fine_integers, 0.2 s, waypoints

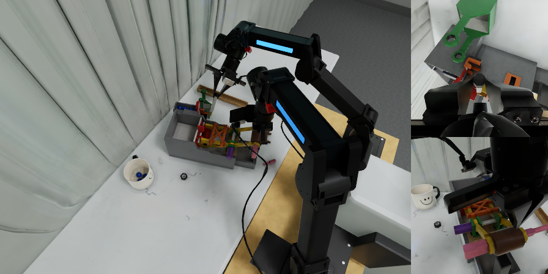R 519 -123 153, 2 73 -68, -86 -34 -39, 19. L 294 -36 205, 0 -15 -99, -49 86 -13, 0. Camera 192 420 874, 30 -42 -86, -83 -56 -1
51916,-12259,15256,-20649,11756,4830,1943,29430,-3581,20532,7821,-29993,2255,0

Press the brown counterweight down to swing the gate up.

51811,-11879,15310,-20434,11579,5070,0,29363,-2689,20069,7986,-30067,1591,0
